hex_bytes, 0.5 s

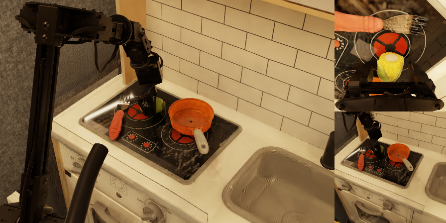R -34 534 690, 20 98 2, 3 -2 100, 52. Camera 564, 0 63 78, 100 0 0

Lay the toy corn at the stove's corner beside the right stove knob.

80380283C7E57F3824984
